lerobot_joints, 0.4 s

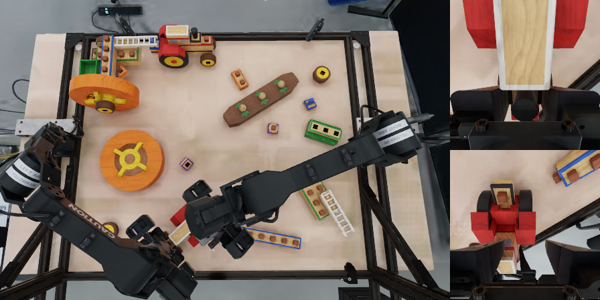R joints 23 122 102 -40 -9 -16, -226 21 129, -34 39 -86, -75 -66 -1, 54. L joints -40 127 108 -70 0 97, -282 130 76, 0 0 -100, -74 -67 0, 31. Camera -172 -22 805, 20 0 -98, -1 -100 0
{"right_j1.pos": 23.0, "right_j2.pos": 121.6, "right_j3.pos": 102.2, "right_j4.pos": -40.2, "right_j5.pos": -9.2, "right_j6.pos": -16.1, "right_grip.pos": 68, "left_j1.pos": -40.4, "left_j2.pos": 127.5, "left_j3.pos": 107.5, "left_j4.pos": -70.1, "left_j5.pos": -0.1, "left_j6.pos": 97.4, "left_grip.pos": 39}

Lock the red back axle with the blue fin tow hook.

{"right_j1.pos": 23.0, "right_j2.pos": 122.0, "right_j3.pos": 102.4, "right_j4.pos": -40.9, "right_j5.pos": -9.4, "right_j6.pos": -16.2, "right_grip.pos": 69, "left_j1.pos": -40.8, "left_j2.pos": 127.7, "left_j3.pos": 107.4, "left_j4.pos": -70.2, "left_j5.pos": -0.2, "left_j6.pos": 97.4, "left_grip.pos": 0}
